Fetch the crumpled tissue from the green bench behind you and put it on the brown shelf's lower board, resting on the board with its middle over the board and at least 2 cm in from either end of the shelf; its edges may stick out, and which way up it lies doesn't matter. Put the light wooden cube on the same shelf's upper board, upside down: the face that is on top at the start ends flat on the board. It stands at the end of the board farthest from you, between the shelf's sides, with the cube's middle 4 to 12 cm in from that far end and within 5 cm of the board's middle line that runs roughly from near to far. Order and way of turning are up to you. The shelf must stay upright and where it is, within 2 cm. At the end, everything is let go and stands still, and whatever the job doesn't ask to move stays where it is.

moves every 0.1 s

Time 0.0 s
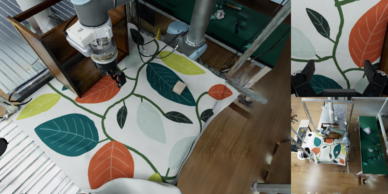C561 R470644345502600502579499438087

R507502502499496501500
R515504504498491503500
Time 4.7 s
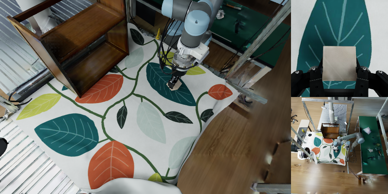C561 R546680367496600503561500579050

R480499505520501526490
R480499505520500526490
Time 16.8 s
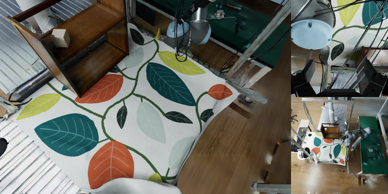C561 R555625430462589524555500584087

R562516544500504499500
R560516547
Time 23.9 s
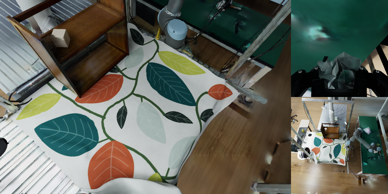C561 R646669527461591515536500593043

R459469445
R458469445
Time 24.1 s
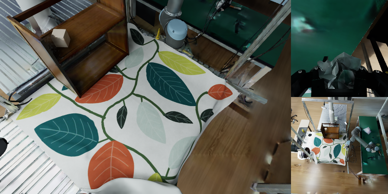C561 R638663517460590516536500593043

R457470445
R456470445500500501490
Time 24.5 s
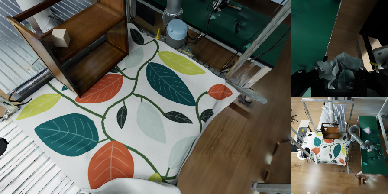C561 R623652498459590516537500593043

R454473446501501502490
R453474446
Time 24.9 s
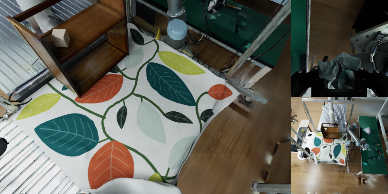C561 R608643481458589517538500593043

R451478448501502502490
R449479448
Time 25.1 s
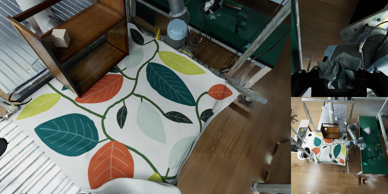C561 R597638469457589518539500592043

R447481449501502502490
R446483450501501502490
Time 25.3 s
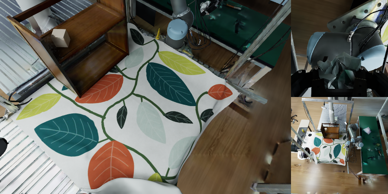C561 R587634459457588519540500592043

R445486451501502503490
R444488452501502503490
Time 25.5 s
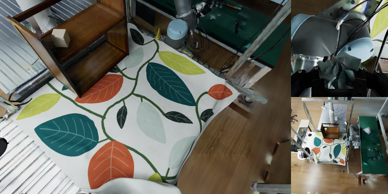C561 R577632450456587520541500591043

R442491453501503503490
R440493455502502503490
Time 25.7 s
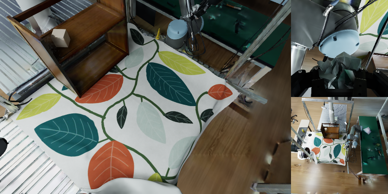C561 R567630442455587521542500591043

R438497457502503503490
R438499457502502504490
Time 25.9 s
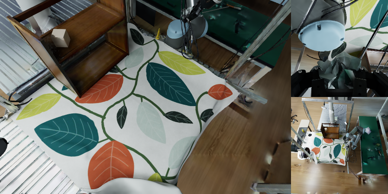C561 R556629434453585523544500590043

R437502459502503504490
R436504460502503504490
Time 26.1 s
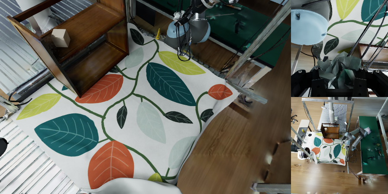C561 R544629427451584524545500589043

R434508463502503503490
R434510464502503504490
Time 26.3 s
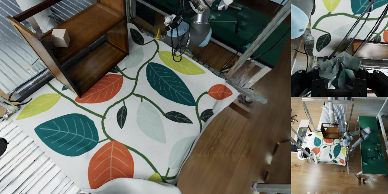C561 R532631420450583526547501588043

R434514467503503504490
R433517469503503504490
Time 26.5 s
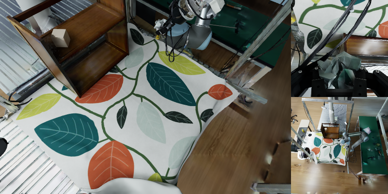C561 R520633414448581528548501587043

R432521474503503504490
R432523476503503504490
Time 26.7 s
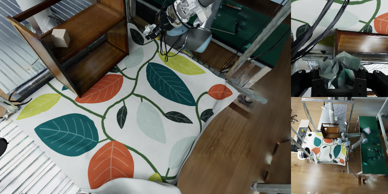C561 R508636409447579530550501587043

R432527482503503504490
R432530485504502504490
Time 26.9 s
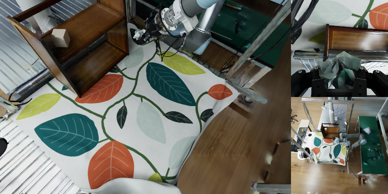C561 R495641406445577532552501586043

R432534494504502504490
R433536499504501505490
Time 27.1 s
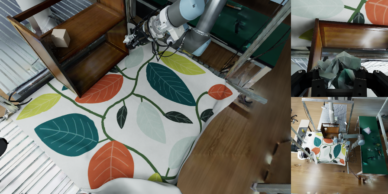C561 R483647404443575535552500585043

R435539509503501504490
R438541515503500504490
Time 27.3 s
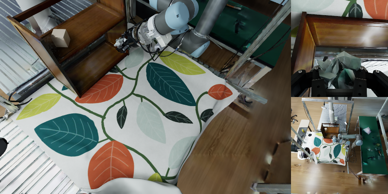C561 R471653406441572536553501585043

R441544522503500503490
R445545526503499504490
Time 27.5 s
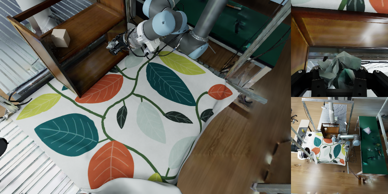C561 R460661410439570537553501585043

R452547526502500502490
R458549524
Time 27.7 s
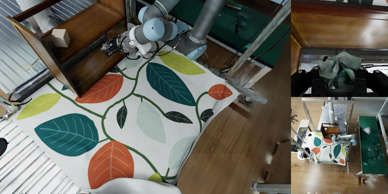C561 R452669415438569538552501585043

R471543517
R482535513
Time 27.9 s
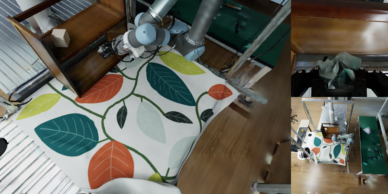C561 R446676418438569538553500585043

R494519505
R498510502
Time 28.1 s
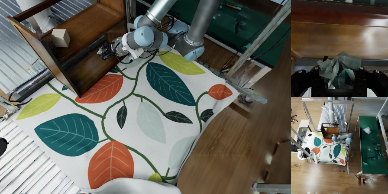C561 R445679419438569538553500585043

R501502500
R501502500
hold
R501502500
R501502500
hold
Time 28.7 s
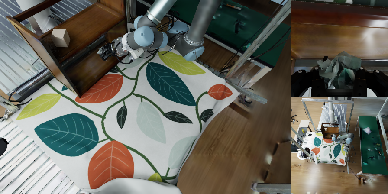C561 R445679419438569538553500585043

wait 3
R500503500
R500505500
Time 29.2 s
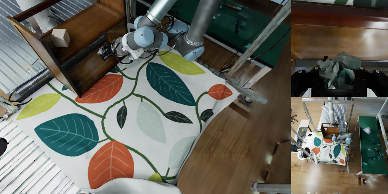C561 R445680419439569538553500585043

R499504499500500501540
R499502499500500501540
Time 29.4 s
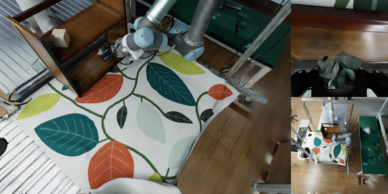C561 R445681419438569538553500585048

R500500500500500501540
R500500501500500500535
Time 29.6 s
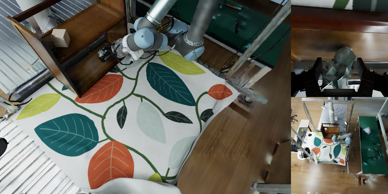C561 R445681419438569538553500585072

R500499501500500500522
R499499500500500500509
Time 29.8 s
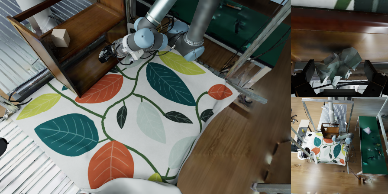C561 R445681419438569538553500585087

R505490496
R511482493
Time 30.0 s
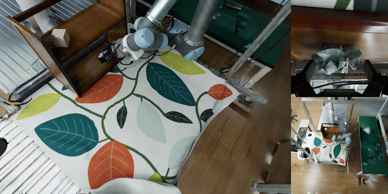C561 R446680418438569538553500585087

R522465486
R528456482
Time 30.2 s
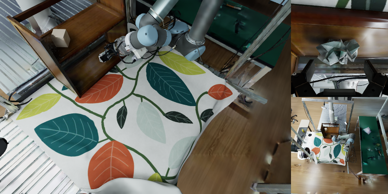C561 R450674416439569538553500585087

R533445479
R533444480
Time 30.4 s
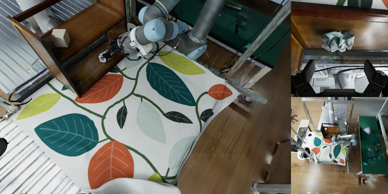C561 R455667413439569538553500585087

R527453484
R520464487
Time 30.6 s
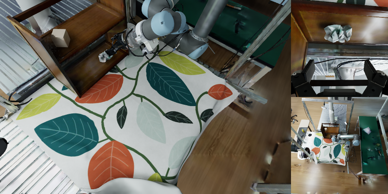C561 R461656409438569538553500585087

R510482494
R504491497
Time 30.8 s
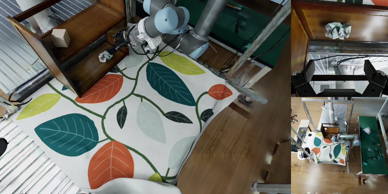C561 R463653408438569538553500585087

hold
hold
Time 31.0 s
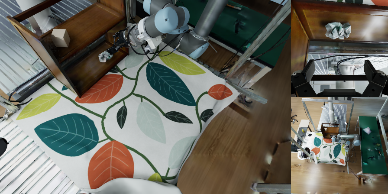C561 R463653408438569538553500585087

hold
hold
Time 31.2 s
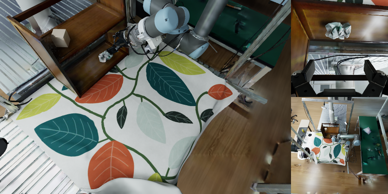C561 R463653408438569538553500585087

hold
hold
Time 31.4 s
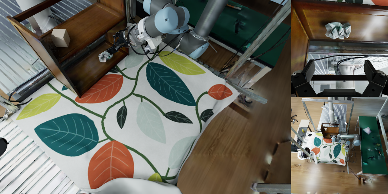C561 R463653408438569538553500585087

hold
hold
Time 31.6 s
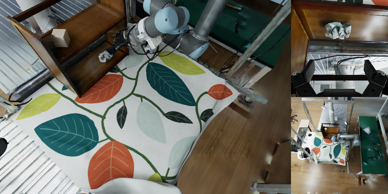C561 R463653408438569538553500585087

hold
hold
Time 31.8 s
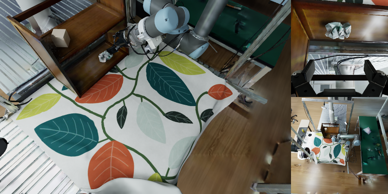C561 R463652408438569538553500585087

hold
hold
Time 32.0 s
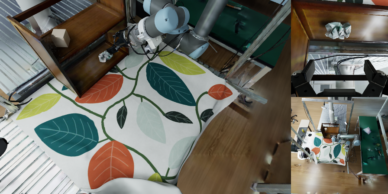C561 R463652408438569538553500585087

hold
hold
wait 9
done
